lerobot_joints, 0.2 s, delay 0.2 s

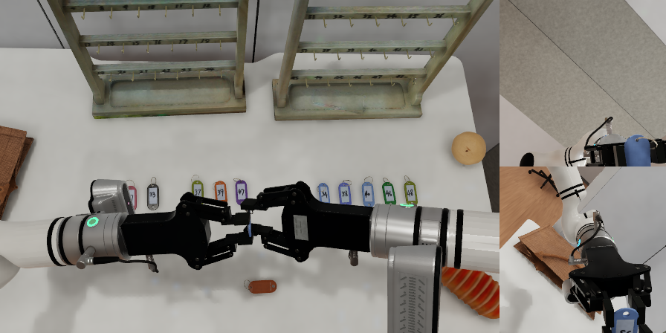R joints 14 80 -100 -114 106 56 -97, 295 -28 327, 21 89 -40, 74 12 66, 28. L joints -21 -106 111 57 -146 -82 341, 278 -14 339, 0 -98 21, 71 15 69, 21. Camera 151 3 866, 36 -5 -93, -2 -100 4
{"right_j1.pos": 13.8, "right_j2.pos": 80.2, "right_j3.pos": -100.2, "right_j4.pos": -113.7, "right_j5.pos": 106.4, "right_j6.pos": 56.0, "right_j7.pos": -96.8, "right_grip.pos": 45, "left_j1.pos": -20.5, "left_j2.pos": -105.6, "left_j3.pos": 111.2, "left_j4.pos": 56.7, "left_j5.pos": -145.8, "left_j6.pos": -82.1, "left_j7.pos": 341.4, "left_grip.pos": 33}

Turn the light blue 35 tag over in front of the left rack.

{"right_j1.pos": 13.8, "right_j2.pos": 80.3, "right_j3.pos": -100.2, "right_j4.pos": -113.9, "right_j5.pos": 106.1, "right_j6.pos": 55.9, "right_j7.pos": -96.6, "right_grip.pos": 32, "left_j1.pos": -20.5, "left_j2.pos": -105.6, "left_j3.pos": 111.2, "left_j4.pos": 56.6, "left_j5.pos": -145.8, "left_j6.pos": -82.1, "left_j7.pos": 341.4, "left_grip.pos": 28}
